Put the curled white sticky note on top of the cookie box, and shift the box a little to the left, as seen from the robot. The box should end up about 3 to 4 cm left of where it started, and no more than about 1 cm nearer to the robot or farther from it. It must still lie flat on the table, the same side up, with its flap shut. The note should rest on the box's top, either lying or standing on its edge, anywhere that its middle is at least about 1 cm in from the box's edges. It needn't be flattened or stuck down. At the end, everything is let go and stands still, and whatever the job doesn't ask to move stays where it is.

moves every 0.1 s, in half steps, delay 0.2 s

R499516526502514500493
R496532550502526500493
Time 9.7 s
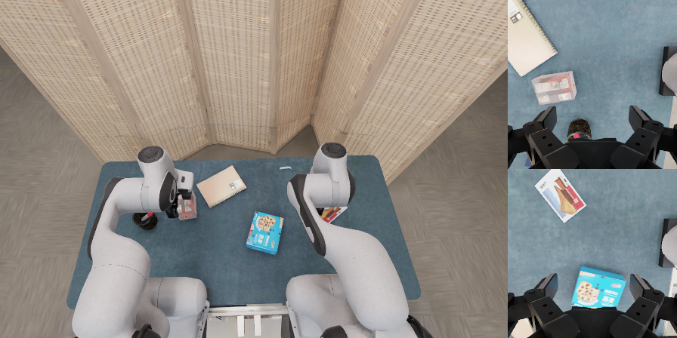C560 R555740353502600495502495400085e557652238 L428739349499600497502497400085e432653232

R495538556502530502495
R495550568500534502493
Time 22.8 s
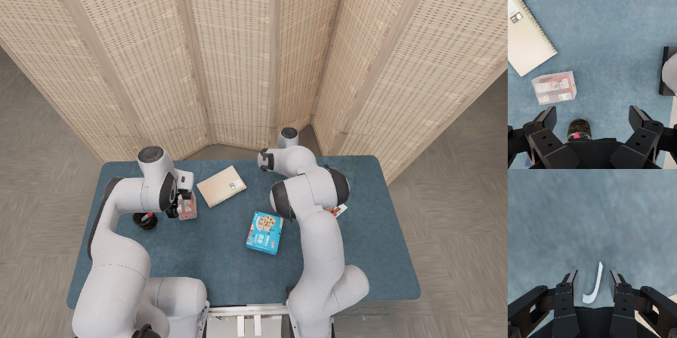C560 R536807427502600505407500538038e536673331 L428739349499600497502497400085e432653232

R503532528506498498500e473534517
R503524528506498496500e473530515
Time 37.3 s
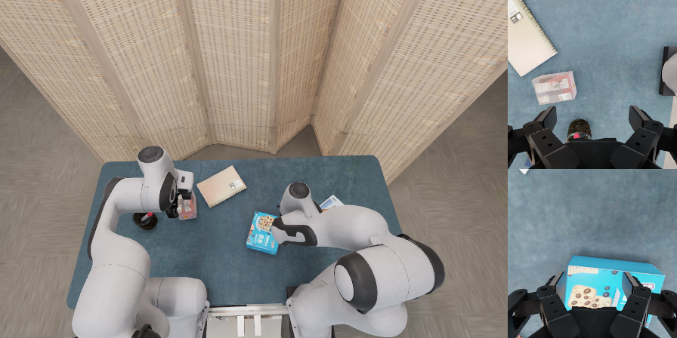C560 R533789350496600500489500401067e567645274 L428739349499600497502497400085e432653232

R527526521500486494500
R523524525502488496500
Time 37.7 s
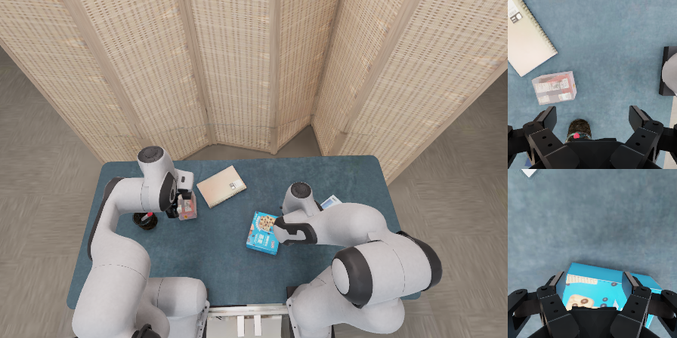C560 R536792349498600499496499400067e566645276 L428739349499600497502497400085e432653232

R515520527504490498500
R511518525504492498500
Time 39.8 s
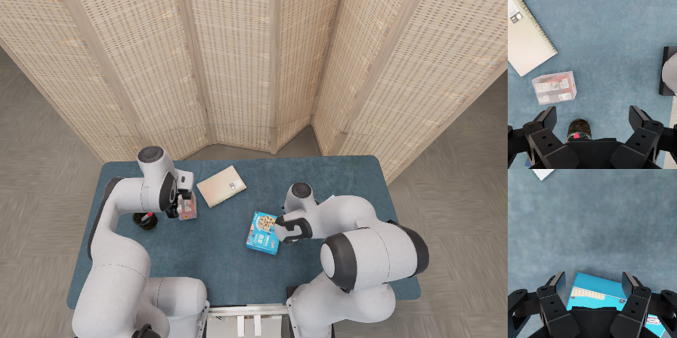C560 R540796353500600500503500400067e561645283 L428739349499600497502497400085e432653232

hold
hold
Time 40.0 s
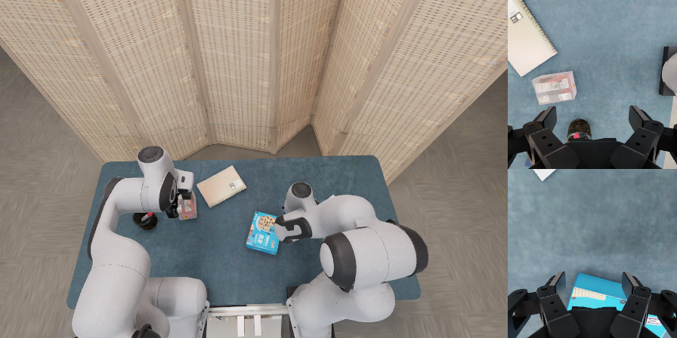C560 R540796353501600500503500400067e561645283 L428739349499600497502497400085e432653232

hold
R498518502
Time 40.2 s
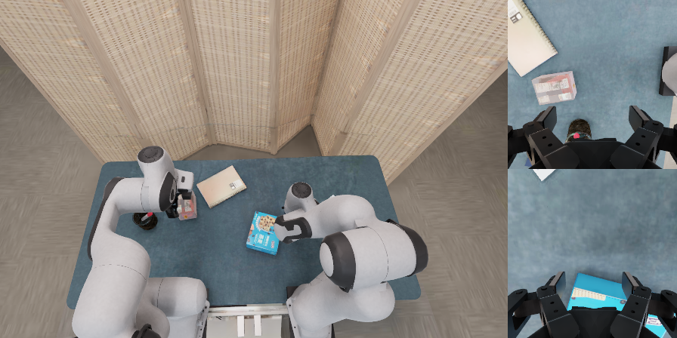C560 R540796353500600500503500400067e561645283 L428739349499600497502497400085e432653232

R500536502
R500552500
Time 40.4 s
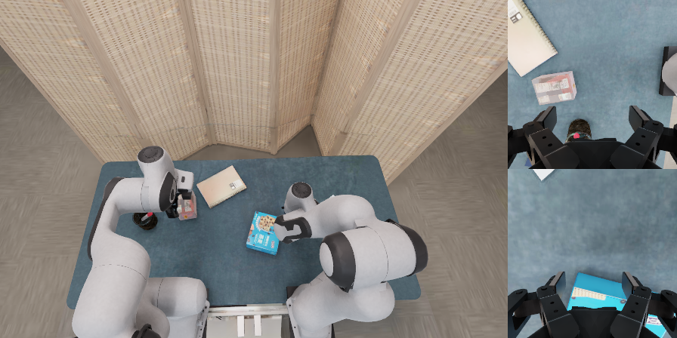C560 R539796353500600500503500400067e561645284 L428739349499600497502497400085e432653232

R502562498
R488558495
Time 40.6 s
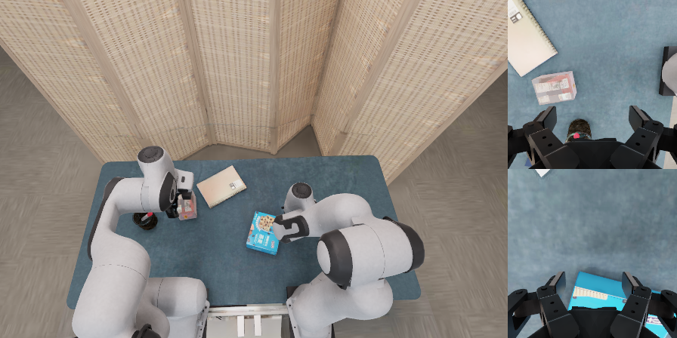C560 R539798353499600501503501400067e559646286 L428739349499600497502497400085e432653232

R474548497
R458530498
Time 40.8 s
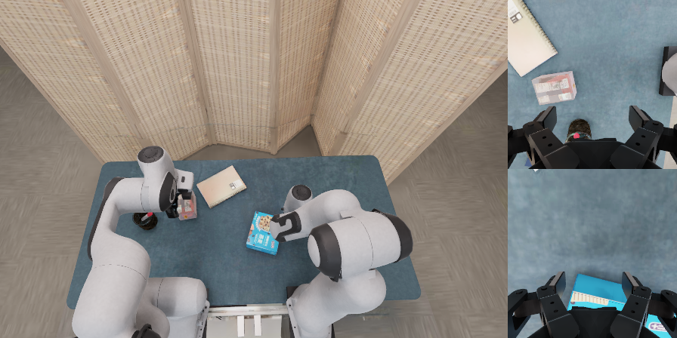C560 R538803353498600500502501400067e552647291 L428739349499600497502497400085e432653232

R448516500
R458508502
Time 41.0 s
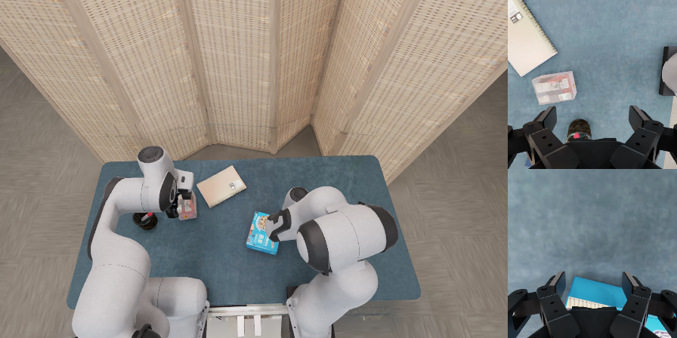C560 R537805352499600500502500400067e549648294 L428739349499600497502497400085e432653232

R460502500
R464500498
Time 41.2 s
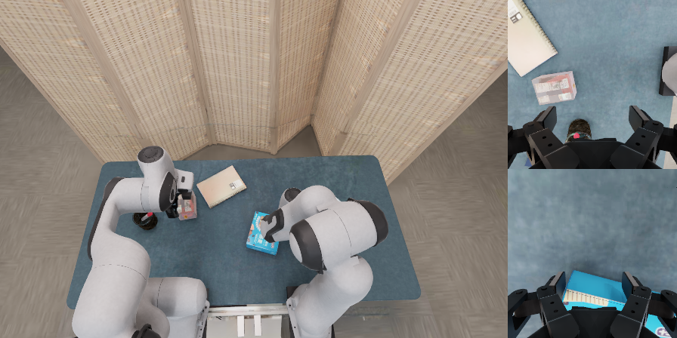C560 R533806352500600500505500400067e545649296 L428739349499600497502497400085e432653232

R464500496
R464500494
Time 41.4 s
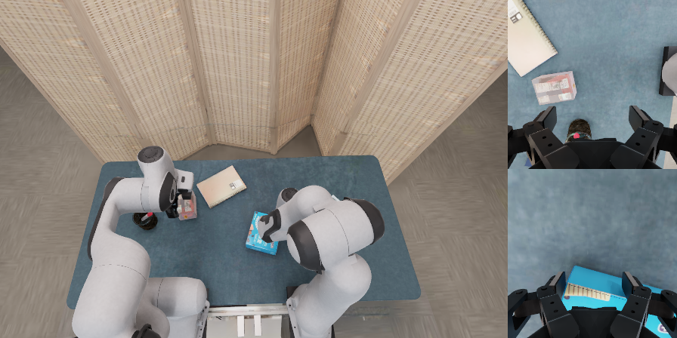C560 R531806353500600501505501400067e544649296 L428739349499600497502497400085e432653232

R472500495
R474502495
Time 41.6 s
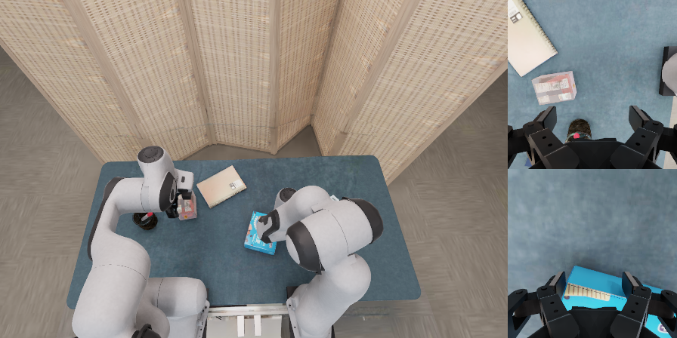C560 R529806353500600501505501400067e543649296 L428739349499600497502497400085e432653232

R474502495
R470502495
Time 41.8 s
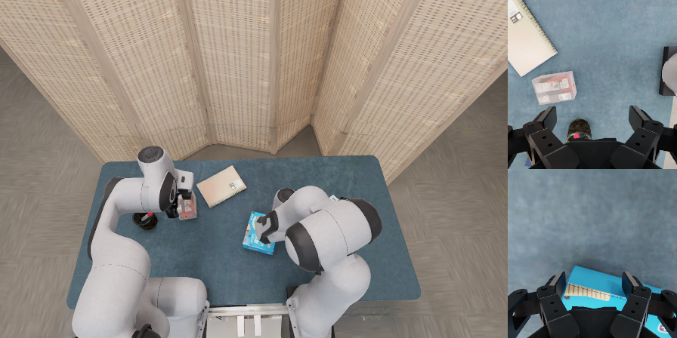C560 R528806353500600501505501400067e543649296 L428739349499600497502497400085e432653232

R470500493
R474500493
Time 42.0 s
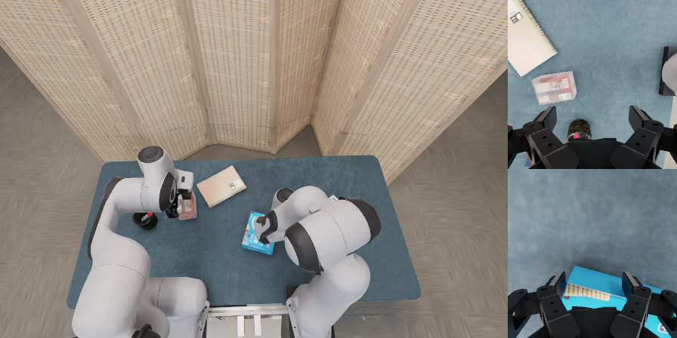C560 R527806353500600501505501400067e542649296 L428739349499600497502497400085e432653232

R480500493
R486500493
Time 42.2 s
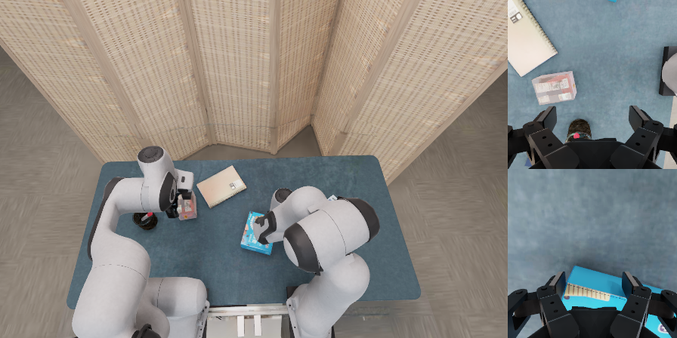C560 R526806353500600501505501400067e542649296 L428739349499600497502497400085e432653232

R488502493
R490502494
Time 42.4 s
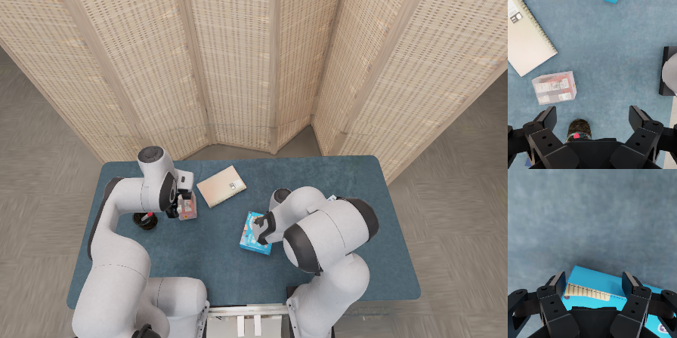C560 R525806353500600501505501400067e541649296 L428739349499600497502497400085e432653232

R490502494
R490500494
R490500494
R490500494
R490500494
R490500494
R490500494
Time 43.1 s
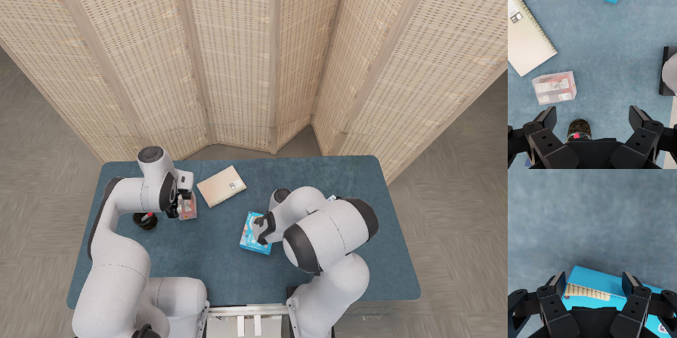C560 R525806353500600501505501400067e541649296 L428739349499600497502497400085e432653232

R492500496
R496500498
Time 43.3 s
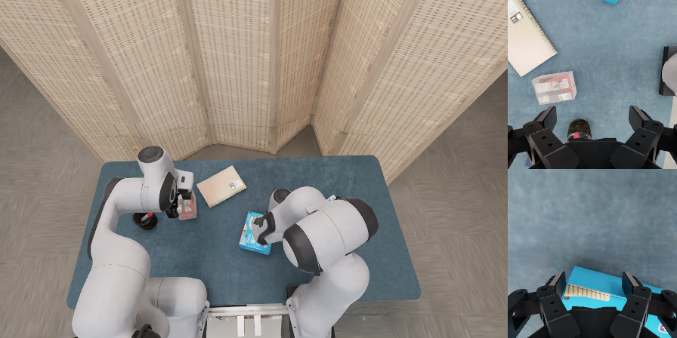C560 R524806352500600501504501400067e541649296 L428739349499600497502497400085e432653232

hold
hold
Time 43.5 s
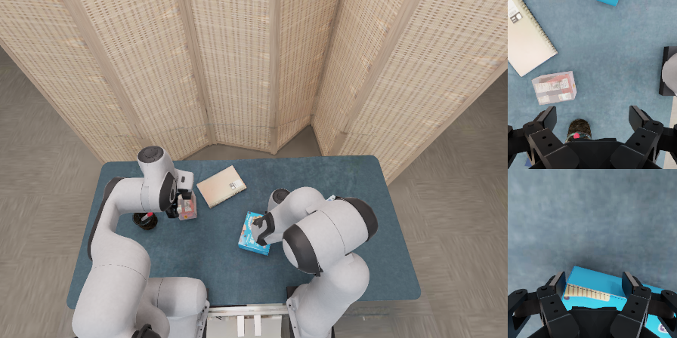C560 R523806352500600501503501400067e541649296 L428739349499600497502497400085e432653232

R504500498
R504500498
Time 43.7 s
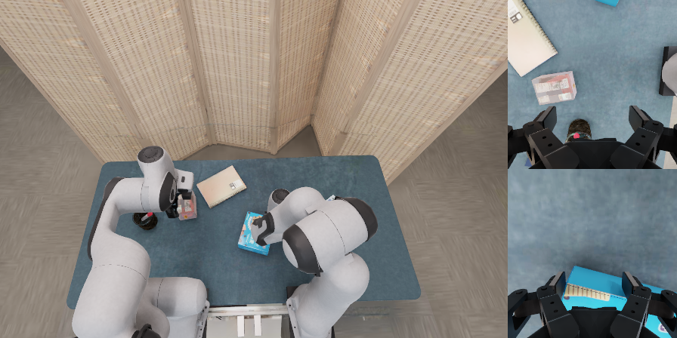C560 R523806352500600501503501400067e541649296 L428739349499600497502497400085e432653232

R504500498
R504500498
R504500498
R504500498
R504500500
R518500505
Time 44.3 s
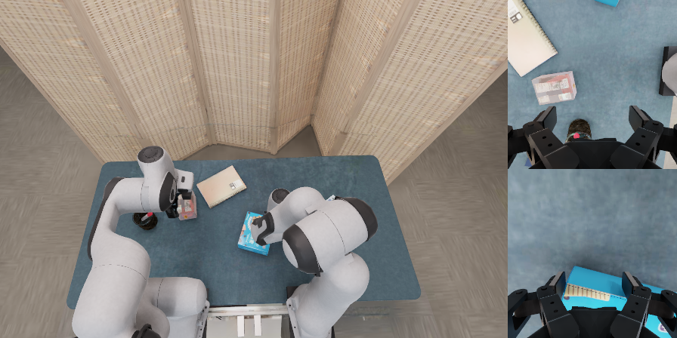C560 R523806352500600501503501400067e541649296 L428739349499600497502497400085e432653232

R534500512
R551490516
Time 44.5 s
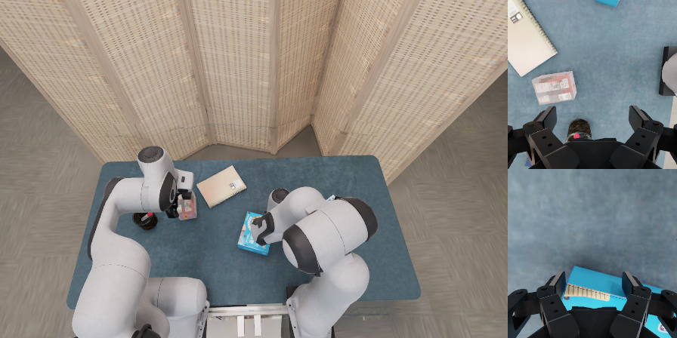C560 R523806352500600500503500400067e541649296 L428739349499600497502497400085e432653232

R565478521
R569444519
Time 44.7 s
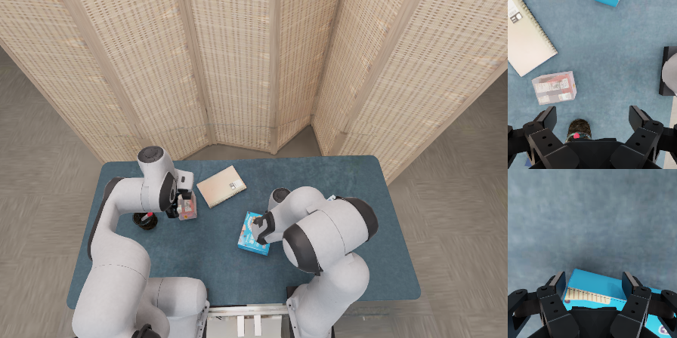C560 R525807352500600500502500400067e542649296 L428739349499600497502497400085e432653232

R565412513
R558382507502500506500
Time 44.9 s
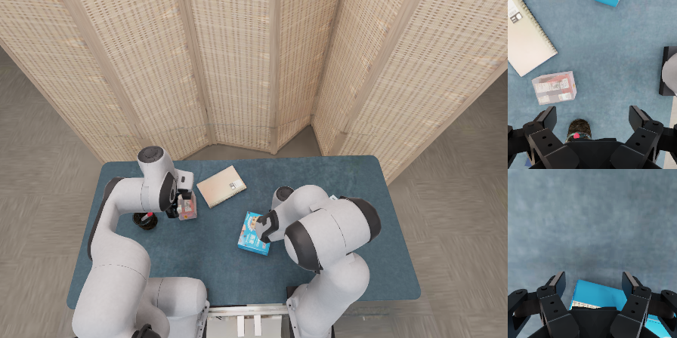C560 R530806354502600499503499400067e544649296 L428739349499600497502497400085e432653232

R550362500502502510500
R528390497503502512500
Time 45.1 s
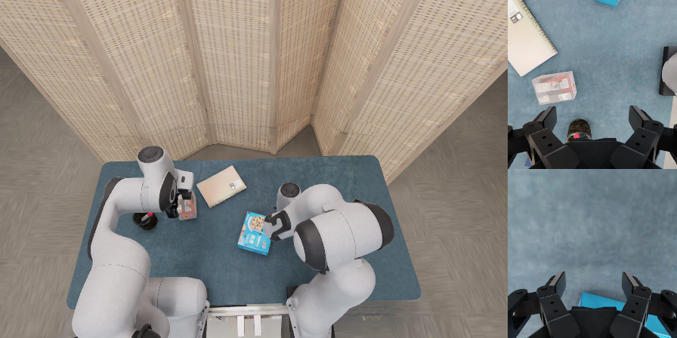C560 R537800356505600498504498400067e553647291 L428739349499600497502497400085e432653232

R508426492505502512500
R495464488504500510500
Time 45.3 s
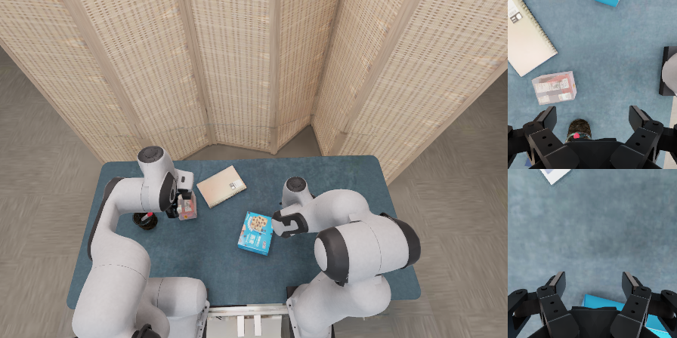C560 R541793357505600498504498400067e561646285 L428739349499600497502497400085e432653232

R489490481502500506500
R491502482
